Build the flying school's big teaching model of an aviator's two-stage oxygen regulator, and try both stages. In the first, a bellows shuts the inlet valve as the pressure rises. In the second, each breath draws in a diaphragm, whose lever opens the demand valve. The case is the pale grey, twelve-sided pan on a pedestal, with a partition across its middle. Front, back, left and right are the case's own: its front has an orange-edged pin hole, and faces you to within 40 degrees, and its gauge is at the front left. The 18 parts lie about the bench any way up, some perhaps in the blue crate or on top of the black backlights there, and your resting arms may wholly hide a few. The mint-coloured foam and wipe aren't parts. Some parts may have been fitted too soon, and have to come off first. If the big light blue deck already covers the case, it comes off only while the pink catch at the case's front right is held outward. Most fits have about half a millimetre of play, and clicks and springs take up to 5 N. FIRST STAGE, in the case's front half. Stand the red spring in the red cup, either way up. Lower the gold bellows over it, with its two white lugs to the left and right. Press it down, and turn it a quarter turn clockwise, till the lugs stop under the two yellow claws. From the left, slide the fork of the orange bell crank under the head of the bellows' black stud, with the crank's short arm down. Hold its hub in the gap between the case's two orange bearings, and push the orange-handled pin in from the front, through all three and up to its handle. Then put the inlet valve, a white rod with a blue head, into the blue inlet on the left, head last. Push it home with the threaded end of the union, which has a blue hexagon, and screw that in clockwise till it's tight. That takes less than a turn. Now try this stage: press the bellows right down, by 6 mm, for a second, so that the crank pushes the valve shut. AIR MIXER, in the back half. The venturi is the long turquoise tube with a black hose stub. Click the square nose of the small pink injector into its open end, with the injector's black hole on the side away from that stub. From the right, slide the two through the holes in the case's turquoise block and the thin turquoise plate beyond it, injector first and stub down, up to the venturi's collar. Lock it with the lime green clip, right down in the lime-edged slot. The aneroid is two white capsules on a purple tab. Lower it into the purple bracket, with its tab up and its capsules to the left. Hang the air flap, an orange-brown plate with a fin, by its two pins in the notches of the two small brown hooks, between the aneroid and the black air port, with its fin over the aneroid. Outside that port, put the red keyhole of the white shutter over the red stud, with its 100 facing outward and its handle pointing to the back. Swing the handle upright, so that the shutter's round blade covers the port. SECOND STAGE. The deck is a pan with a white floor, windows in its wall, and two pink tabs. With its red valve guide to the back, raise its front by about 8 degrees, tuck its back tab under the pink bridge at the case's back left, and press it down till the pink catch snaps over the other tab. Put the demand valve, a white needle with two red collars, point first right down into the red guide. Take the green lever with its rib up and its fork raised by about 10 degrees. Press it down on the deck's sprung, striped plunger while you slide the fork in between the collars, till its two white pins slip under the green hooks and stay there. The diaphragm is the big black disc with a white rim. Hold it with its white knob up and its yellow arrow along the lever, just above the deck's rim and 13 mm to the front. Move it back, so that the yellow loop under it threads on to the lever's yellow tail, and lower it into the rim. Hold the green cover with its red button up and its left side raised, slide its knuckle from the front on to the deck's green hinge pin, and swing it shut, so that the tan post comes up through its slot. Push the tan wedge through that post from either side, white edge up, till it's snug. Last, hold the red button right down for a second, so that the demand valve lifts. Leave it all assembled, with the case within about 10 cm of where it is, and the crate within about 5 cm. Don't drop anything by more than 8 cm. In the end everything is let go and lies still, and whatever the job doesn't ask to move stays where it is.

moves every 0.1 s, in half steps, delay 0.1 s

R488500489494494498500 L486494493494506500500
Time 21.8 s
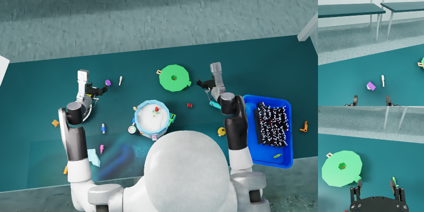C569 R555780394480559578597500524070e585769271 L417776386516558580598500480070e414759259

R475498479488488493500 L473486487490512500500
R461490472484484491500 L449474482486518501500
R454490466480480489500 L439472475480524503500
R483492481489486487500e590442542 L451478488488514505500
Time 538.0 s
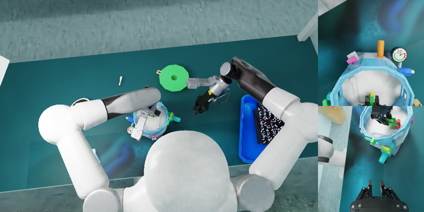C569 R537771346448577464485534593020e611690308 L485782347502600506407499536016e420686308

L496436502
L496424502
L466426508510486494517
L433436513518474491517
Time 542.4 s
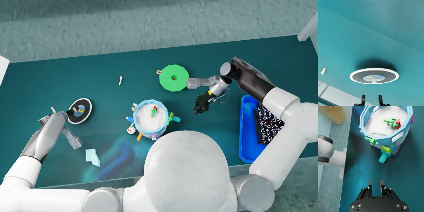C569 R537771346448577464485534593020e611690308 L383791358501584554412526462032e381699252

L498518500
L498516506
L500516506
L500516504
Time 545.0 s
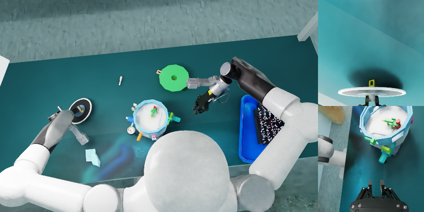C569 R537771346448577464485534593020e611690308 L383805363497585552415525454015e384702265

L500500500500500500486
L500500500500500500486
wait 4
L500478500
L500454500
L510428502502504500490
L520414503504508502490
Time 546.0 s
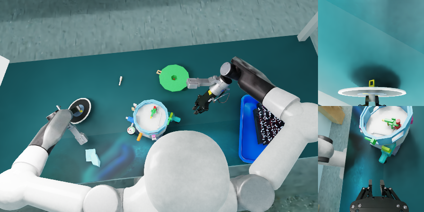C569 R537771346448577464485534593020e611690308 L383802362497586551415525453015e383701263

L540406500508518502490
L558402495510528502490
L566400491510530502490
L566400491512530503490
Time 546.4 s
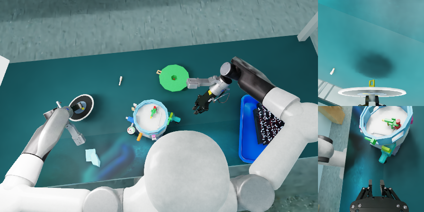C569 R537771346448577464485534593020e611690308 L393782360504584554408524469015e381699252

L571404489512532503490
L577410488512534503490
L581420490512536503490
L581432488512536503490
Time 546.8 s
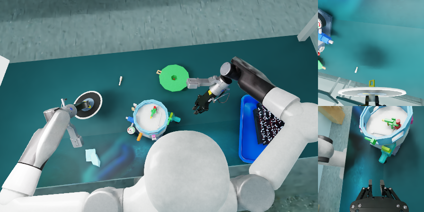C569 R537771346448577464485534593020e611690308 L409765357516581557403524494015e381699245

L573452487510532502490
L567466487510530502490
L551476490508522502490
L553482488506524502490
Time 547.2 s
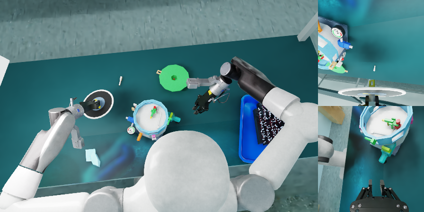C569 R537771346448577464485534593020e611690308 L423756354528577557404522518015e381699243

L565486487508530502490
L553490490506522502490
L553494488506522502490
L565496485510530504490
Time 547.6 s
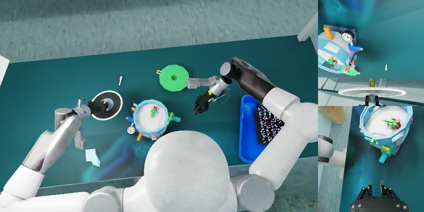C569 R537771346448577464485534593020e611690308 L434754352537575554408519535015e381699244

L551500488506524502490
L553502486504522502490
L563500487508528502490
L553500486506524502490
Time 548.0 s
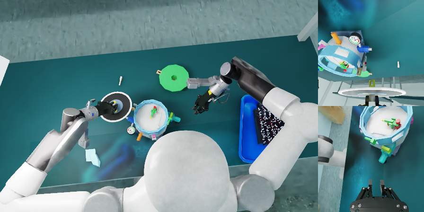C569 R537771346448577464485534593020e611690308 L446754350545573551416515553015e381698247

L551500486504524502490
L565500483508530502490
L553502486506522502490e501508522
L553502486504522502490e503510526
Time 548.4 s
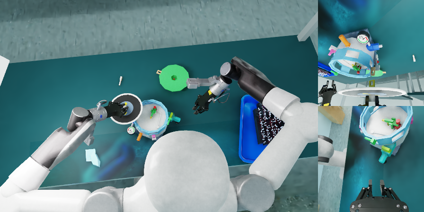C569 R537771346448577464485534593020e611690308 L457754347553572545427511568015e381697252

L565502483506530502490
L555500487506524502490
L553498486506522502490
L565498483508530502490
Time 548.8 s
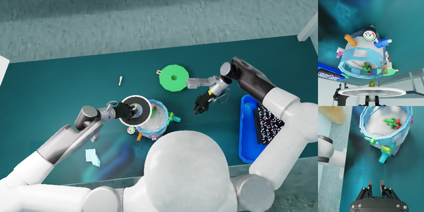C569 R537771346448577464485534593020e611690308 L468754344559571538440507580015e382698258

L553498486506524502490
L549514488506522502490
L555526489506524502490
L541522488502518502490
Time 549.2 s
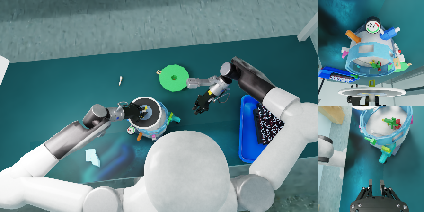C569 R537771346448577464485534593020e611690308 L480756341564571531455501589015e384697265

L514528495502508502490
L502536500
L500538500
L500530500
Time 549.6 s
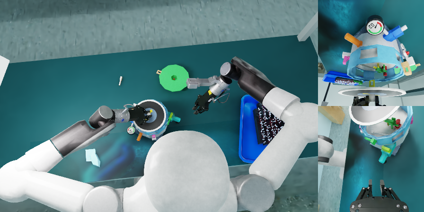C569 R537771346448577464485534593020e611690308 L483762340565571528461500592015e385698269

L500518500
L500514502
L500514502
L500516502
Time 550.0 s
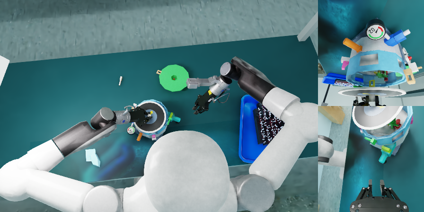C569 R537771346448577464485534593020e611690308 L484766340565571528461500592015e385699270

L500516502
L500514502
L498514502
L498510502
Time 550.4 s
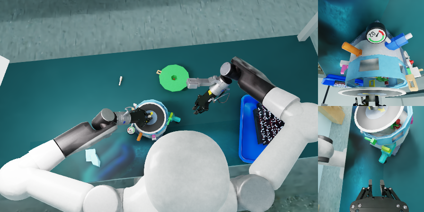C569 R537771346448577464485534593020e611690308 L484769340565571527461500592015e386700270

L500506502
hold
hold
hold
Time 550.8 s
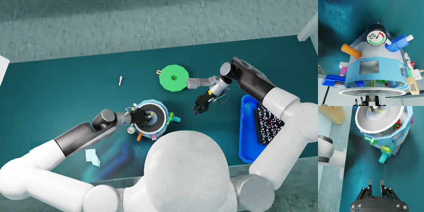C569 R537771346448577464485534593020e611690308 L484770340565571528461500592015e386700271

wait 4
L498506502
L498510502
L498512500498498498490
L500512502
L500514502
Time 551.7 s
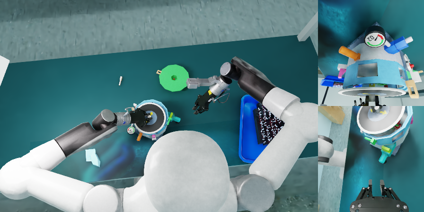C569 R537771346448577464485534593020e611690308 L483772341565571528460500592015e386701271

L500510502
L502504506
L506502510
L506500508
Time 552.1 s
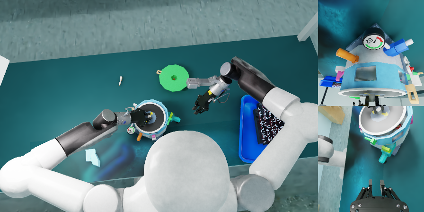C569 R537771346448577464485534593020e611690308 L483773342565571528460501592015e386701272

L504500510
L505500512
L506498508
L504504502
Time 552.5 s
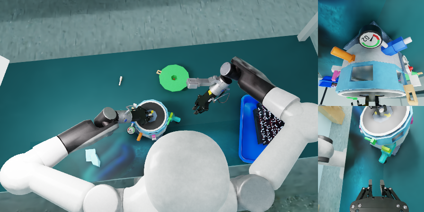C569 R537771346448577464485534593020e611690308 L484774344565571528460501592015e387702274

L500510500
L498508500
hold
hold
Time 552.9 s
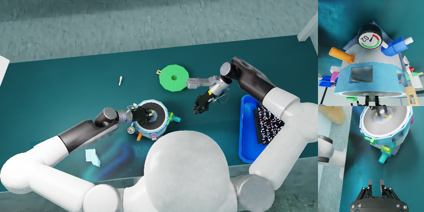C569 R537771346448577464485534593020e611690308 L485774344565570528460501592015e387702275

hold
L500502500500500502514
L500502500500500500513
L500500500500500500510
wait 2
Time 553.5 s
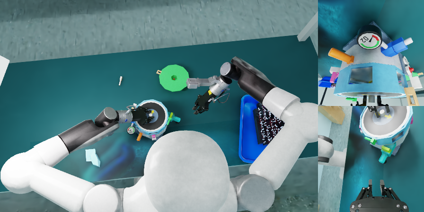C569 R537771346448577464485534593020e611690308 L485775344565571528460501592026e387702275

hold
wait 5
R503510520504508500522 L490490496
R506518542508514502522 L478478491
R509524556512520505514 L474470493
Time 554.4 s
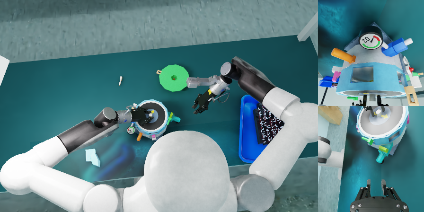C569 R537772348447578466487532594028e611690308 L484774344565571528460501592026e387702274

R511528565514522507500 L478468495
R512524553510520506500 L482472497
R511526555510520504500 L488472499
R511526563514522505500 L496470502
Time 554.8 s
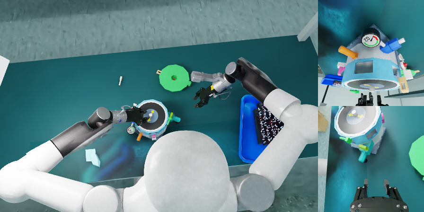C569 R539777361440578483501523597041e612694308 L479768342565571528460501592026e385700268

R511526559512520505500 L500470502
R513526557512520507500 L500484502
R513530563514522507500 L500494502
R511528559512522505500
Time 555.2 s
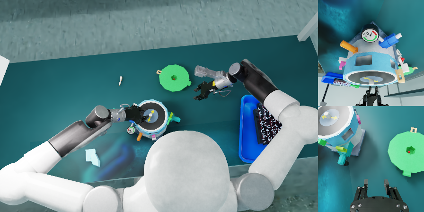C569 R541782374436577500516513598041e612698308 L479764342565571528460501592026e384699267

R511528559512520505500
R509528560514520507500
R511530557512520505500
R506534546508516504500
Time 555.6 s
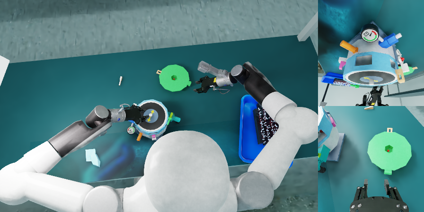C569 R544788388434573518530504595041e611703309 L479764342565571528460501592026e384699267

R498534538506512504500e488538507
R497534528504510502500e490536506
R497528522504508502500
R497516512
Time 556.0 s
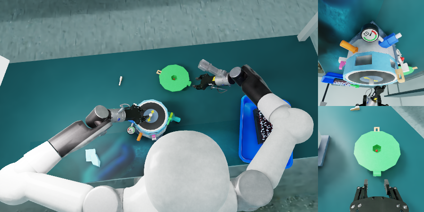C569 R544793395435571527539500592041e609709311 L479764342565571528460501592026e384699267

R496514506
R494516504
R494518502
R494516502
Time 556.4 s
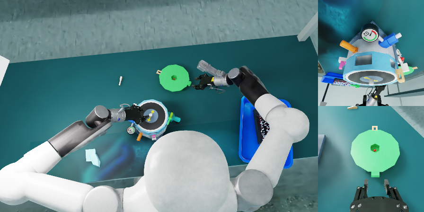C569 R543797397435570528539499592041e607712312 L479764342565571528460501592026e384699267

R494514504
R494514504
R494514502
R496508500
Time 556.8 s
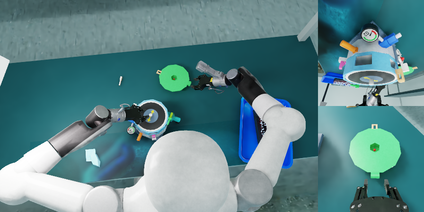C569 R542799397435570528539499592041e605713312 L479764342565571528460501592026e384699267

hold
hold
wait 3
R492510504
R488518505
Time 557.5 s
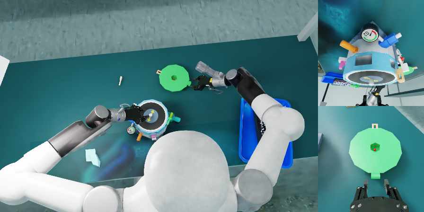C569 R542800398435570529539499592041e604714313 L479764342565571528460501592026e384699267

R490514502
R492512504
R490510506
R488512501
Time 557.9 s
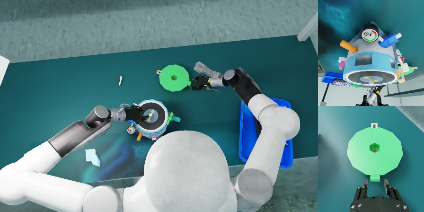C569 R540803399435570529540499592041e601716314 L479764342565571528460501592026e384699267

R494508502
R494508502
R492508504
R490510504
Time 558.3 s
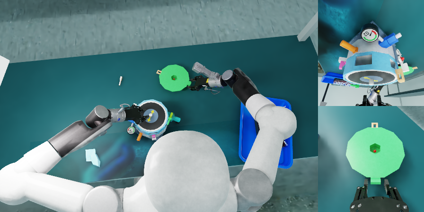C569 R538805399435570529540499592041e599718315 L479764342565571528460501592026e384699267

R494508502
R496504498500500500460
R500500498500502500460
R500500498500500500472
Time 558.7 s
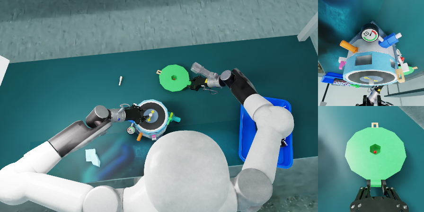C569 R537806400435570529540499592026e598719315 L479764342565571528460501592026e384699267

R502500500500500500476
R502500500500500500476
R500500500500500500476
hold
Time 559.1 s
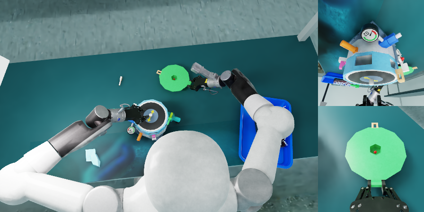C569 R537806400435570529540499592025e598718315 L479764342565571528460501592026e384699267

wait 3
R500476500 L482484507498496502528
R500452500 L463466516498494506528
R510422506504500496490 L445438529498488508518
R516410509506500492490 L434418535498484508500
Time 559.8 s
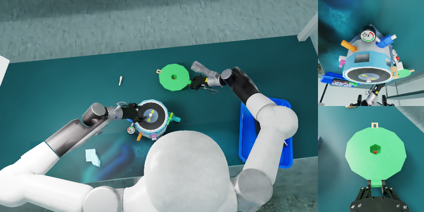C569 R537800399435571528540499592025e601714314 L474759343562573528457502590052e384697265

R530396511511498484490 L445398529498482502500
R541390512513496479490 L459386518496482496500
R545380514515496477490e537440474 L482382507494486490500
R545380514515494477490e533446474 L500380500493488486500
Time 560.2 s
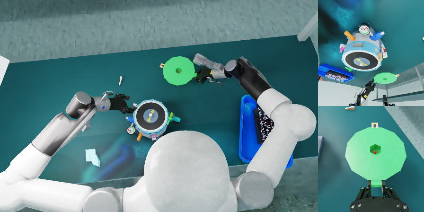C569 R544781400445577532537488592025e608701311 L464739347559575531447507584054e383694262

R541378514517494479490 L536394496489494485500
R543380514517496477490 L566410495487498485500
R537400512515496479490 L568462501488498491500
R531418511513496483490 L560504509492498498500
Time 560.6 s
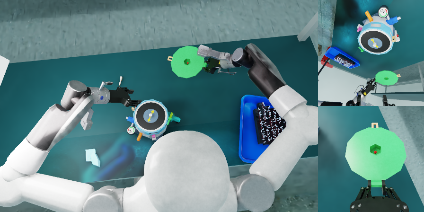C569 R553758403457582539529472591025e613691306 L473719345566571527444521580054e385689266

R530430507511496482490 L558524507490498500500
R522450507509498488490 L542518504492500500500
R522450507511498486490e506488490 L528524505
R534444508513496481490 L524530511
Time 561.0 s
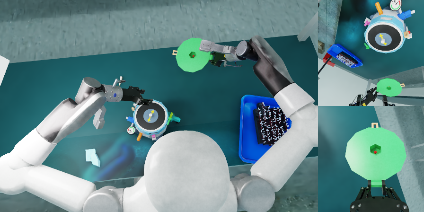C569 R558746405466583544523462590025e614684304 L483722346566571524444526579054e388687274

R528432511515494483490 L526534509e511486517
R533434516519494477490 L516520505e508482508
R537438516521492473490 L502506502
R522460509513494485490
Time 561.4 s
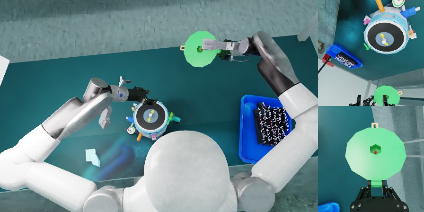C569 R566734407478582553512449585025e615680301 L487726347566571523444526579054e390686276

R522472511515494485490
R533476518521492475490
R531480519525490473490
R527488519525488475490 Le502484496
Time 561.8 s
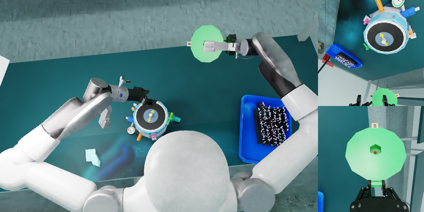C569 R571728411487577563498436577025e616677299 L487726347566571523444526579054e390685276

R523498515525488475490 Le502480494
R519500515527488475490
R512502511525488477490
R508502508525488477490
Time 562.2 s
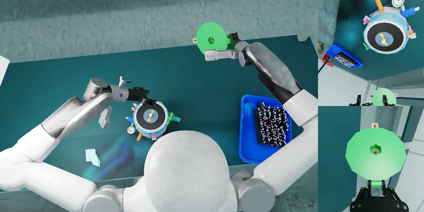C569 R575726415494564577478424562025e619678296 L487726348566571523444526579054e390683276

R504500508527486477490e519522489
R500502506527486479490e519524489
R492508504525486481490
R488508501525484479490 Le502484496
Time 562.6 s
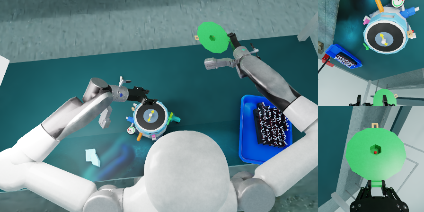C569 R575725417495547588459419541025e622682294 L487726348566571523444526579054e390683276

R484508497527484481490 Le502482496
R482508495527484481490
R478510491525484481490
R475508487525484483490e512532495
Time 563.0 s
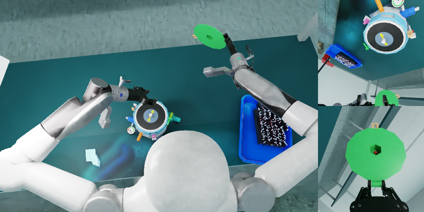C569 R571725417489528595443420517025e624684293 L487726348566571523444526579054e390681275

R471508481527482483490e514536495
R469510479527482483490
R465510474525482483490
R461510470525480483490
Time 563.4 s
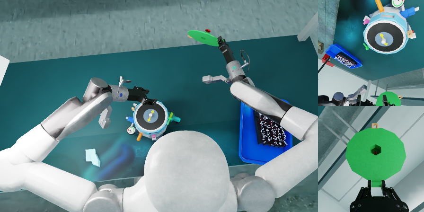C569 R564724414478510597432427492025e626690292 L487726348566571523444526579054e390681275

R460508464527480485490e508530494 Le502486496
R458508460527480485490e508534494 Le502484496
R456510456525480485490
R454508454525480485490
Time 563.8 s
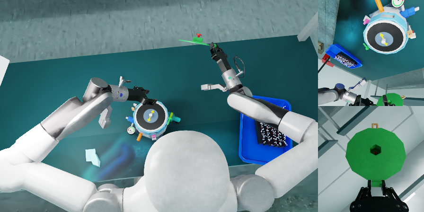C569 R554724406463493593427440467025e627694292 L487726348566571523444526579054e391679275

R452508450525478487490
R450508446525478487490e504524496
R472508467514488491490e506524494
R478506465512490493490
